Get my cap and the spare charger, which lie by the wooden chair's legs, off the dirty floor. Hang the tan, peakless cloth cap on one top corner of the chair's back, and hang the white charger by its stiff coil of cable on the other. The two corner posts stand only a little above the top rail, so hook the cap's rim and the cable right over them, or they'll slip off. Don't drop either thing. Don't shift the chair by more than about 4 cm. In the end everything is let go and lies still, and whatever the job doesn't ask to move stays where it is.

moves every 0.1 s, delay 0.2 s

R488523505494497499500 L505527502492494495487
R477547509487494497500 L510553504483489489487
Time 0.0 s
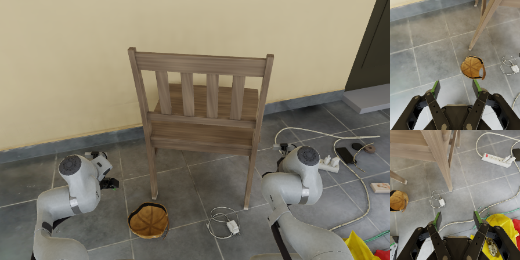C539 R584735456498587549600499506087e577693306 L404737449499588547600499504088e428691302

R466567513482492496492 L514576507476484485475
R461577517480491495492 L516588510472482483486
R459579519480491495488 L516591512472480483475
R459580519481491495495 L516590513473478484486
R458579517483491496491 L517589511474477485484
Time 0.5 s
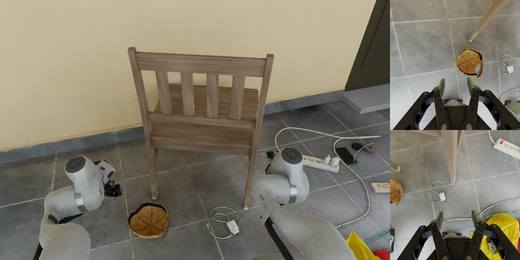C539 R575753457499594534599496515079e579685315 L408758448509595529597485520063e426682313

R458579515484491497500 L518588510475477486492
R458579512486491498493 L518583509477478488500
R457578511487492499500 L518579509479478489500
R458578511488493500500 L512554510485485493500
R458579511489494501500 L506530510491491496500
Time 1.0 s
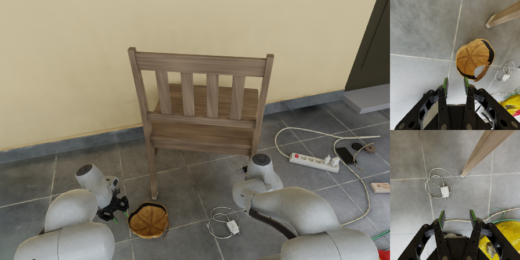C539 R561783459502599515595494530069e578669343 L415792448524597504582478552046e422667345

R462577513490496502500 L503509511496495499500
R465575514491498503500 L503497511500497499500
R475552513493500503500 L504494508
R483531511496501502500 L505495505
R490512509 L504496503
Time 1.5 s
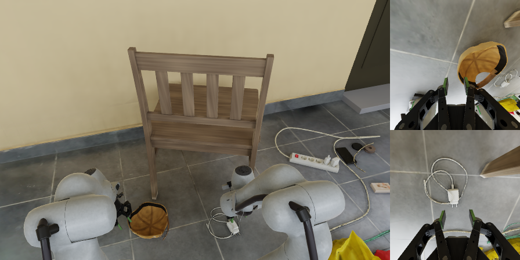C539 R549811460502600502592498538067e571666375 L416803450528596496576481562046e419665363

R492500507 L503497501
R493495504 L502498500
R494495503 L501498500
R495496501
R497497500
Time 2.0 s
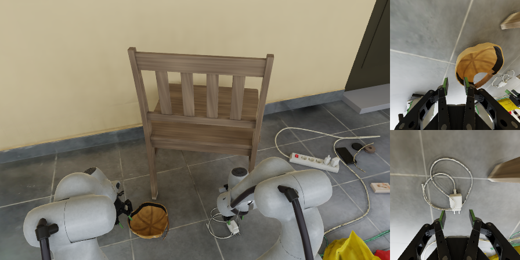C539 R546817462501600499592499538067e569667386 L417803451529596496575480563046e419665363

R499497499
R500498499
R500498499
R501498499
R501498499 L500500498
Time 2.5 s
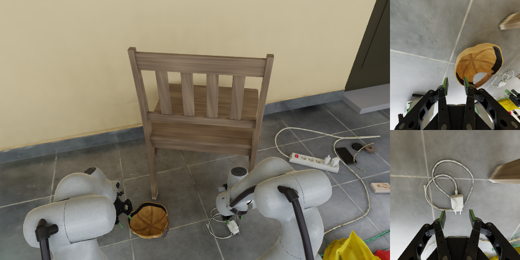C539 R545817462500600499593500538067e569667386 L417802451529596497575479562046e419665363

R501498499 L500501498
R501499498 L500501498
R501500498 L500501498
R501501497 L500501498
R501501497
